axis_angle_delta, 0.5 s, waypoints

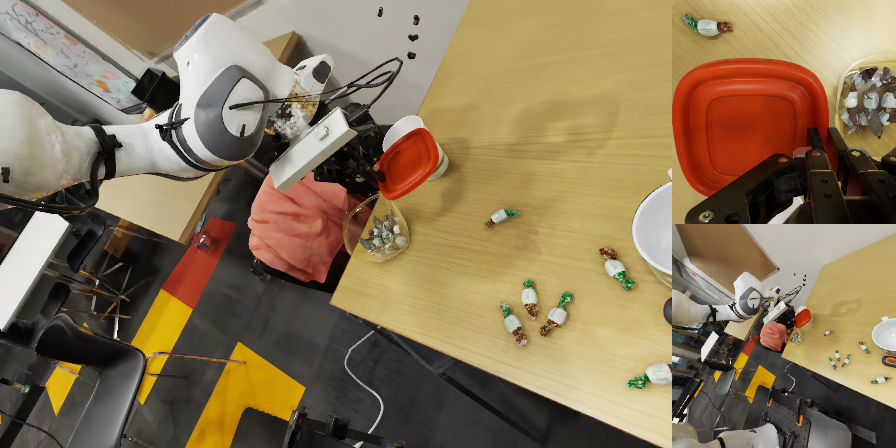R 590 -38 154, -1 -4 -100, -47 88 -3, 9. Camera 229 -514 604, 37 71 -60, 26 -70 -67

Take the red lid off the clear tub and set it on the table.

position: 5.3 -6.6 0.3; rotation: 0.88 -0.06 0.46 2.6; gripper: 0.0
